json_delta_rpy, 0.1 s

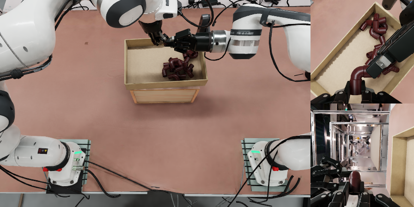R 426 -4 401, 1 100 0, 1 0 -100, 23. L 426 43 412, 12 -10 -99, -71 -70 -2, 22. Camera -55 34 1047, 32 2 -95, -1 -100 -2

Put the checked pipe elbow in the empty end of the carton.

{"right": {"grip": 0.00}, "left": {"position": {"x": -0.4, "y": 0.0, "z": 0.7}, "rotation": {"roll": 0.0, "pitch": -0.2, "yaw": 0.0}, "grip": 0.00}}
